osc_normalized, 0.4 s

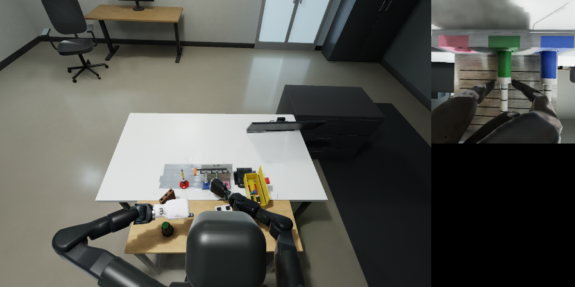R 598 22 68, 93 2 -37, -3 100 -2, 23, tips 5 99 176, 6 142 192, -8 97 125, -27 96 127, -46 98 126. L 308 150 243, 1 -34 -94, 1 -94 34, 30, tips 37 97 157, 40 150 167, 39 104 106, 57 107 99, 74 111 95. Camera -47 37 1144, 66 0 -75, 3 -100 3

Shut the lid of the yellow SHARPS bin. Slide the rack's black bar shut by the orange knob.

[-0.040, -0.010, -0.023, 0.000, 0.002, -0.004, 0.37, 0.000, 0.000, 0.000, 0.000, 0.000, 0.000, 0.000, 0.000, 0.000, 0.000, 0.000, 0.000, 0.000, 0.000, 0.000, 0.000, 0.000, 0.000, 0.000, 0.000, 0.000, 0.27, 0.000, 0.000, 0.000, 0.000, 0.000, 0.000, 0.000, 0.000, 0.000, 0.000, 0.000, 0.000, 0.000, 0.000, 0.000]
